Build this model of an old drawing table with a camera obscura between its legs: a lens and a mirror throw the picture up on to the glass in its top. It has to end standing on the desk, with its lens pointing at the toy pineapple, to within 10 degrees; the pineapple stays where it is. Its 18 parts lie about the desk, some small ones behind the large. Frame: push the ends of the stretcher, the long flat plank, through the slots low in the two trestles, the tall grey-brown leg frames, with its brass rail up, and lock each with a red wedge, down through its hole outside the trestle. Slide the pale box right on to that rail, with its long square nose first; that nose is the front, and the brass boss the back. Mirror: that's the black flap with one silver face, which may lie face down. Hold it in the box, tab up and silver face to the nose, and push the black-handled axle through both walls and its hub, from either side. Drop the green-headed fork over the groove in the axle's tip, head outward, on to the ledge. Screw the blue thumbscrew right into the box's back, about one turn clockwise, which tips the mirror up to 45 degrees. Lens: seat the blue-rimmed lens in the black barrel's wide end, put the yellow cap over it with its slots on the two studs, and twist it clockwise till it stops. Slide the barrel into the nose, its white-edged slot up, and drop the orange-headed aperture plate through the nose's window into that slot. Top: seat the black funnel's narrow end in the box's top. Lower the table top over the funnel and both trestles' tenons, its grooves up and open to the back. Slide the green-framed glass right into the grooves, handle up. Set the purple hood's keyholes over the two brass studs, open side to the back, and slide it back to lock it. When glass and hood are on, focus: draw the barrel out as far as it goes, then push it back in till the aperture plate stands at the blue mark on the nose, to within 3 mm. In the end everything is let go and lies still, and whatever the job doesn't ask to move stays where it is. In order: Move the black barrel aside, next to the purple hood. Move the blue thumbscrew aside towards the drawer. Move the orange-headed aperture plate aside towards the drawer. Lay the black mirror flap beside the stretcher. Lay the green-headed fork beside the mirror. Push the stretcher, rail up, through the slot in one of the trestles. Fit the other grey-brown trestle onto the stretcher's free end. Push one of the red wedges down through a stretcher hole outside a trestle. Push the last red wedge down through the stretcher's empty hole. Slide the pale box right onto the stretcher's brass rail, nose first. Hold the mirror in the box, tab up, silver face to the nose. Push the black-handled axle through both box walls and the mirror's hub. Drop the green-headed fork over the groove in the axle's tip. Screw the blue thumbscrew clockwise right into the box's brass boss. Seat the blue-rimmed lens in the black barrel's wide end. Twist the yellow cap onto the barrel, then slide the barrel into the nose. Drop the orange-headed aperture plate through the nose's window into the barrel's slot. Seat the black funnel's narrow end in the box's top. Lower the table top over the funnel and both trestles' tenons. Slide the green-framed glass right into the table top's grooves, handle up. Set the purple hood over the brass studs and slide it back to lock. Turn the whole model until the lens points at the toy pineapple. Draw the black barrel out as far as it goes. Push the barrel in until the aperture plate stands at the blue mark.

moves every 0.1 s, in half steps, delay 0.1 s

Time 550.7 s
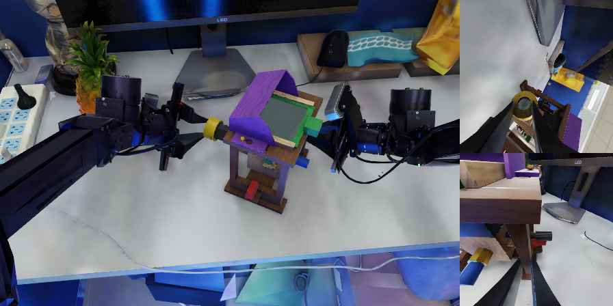C553 R539638365415536539542501591012 L492636368571551548525418551029

L504500499
L504500499
L504500499
L504500499
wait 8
L502500499
L504500499
L505500497
L505500497
L505500497
